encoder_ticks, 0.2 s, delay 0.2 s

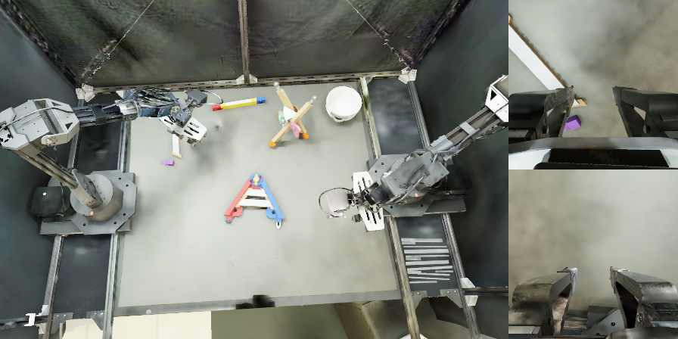R joints 29 -29 51 -6 60 28, -94 -275 126, -2 17 -99, 100 9 0, 33. L joints 32 2 32 1 55 -23, 179 200 71, 1 -3 -100, -54 -84 2, 38. Camera -283 1 1022, 34 -1 -94, -5 -100 -1
2383,1721,2623,1979,2733,2365,33,2417,2066,2408,2064,2677,1786,38

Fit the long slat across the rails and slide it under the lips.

2383,1721,2623,1979,2733,2365,34,2517,2054,2436,2061,2665,1687,38
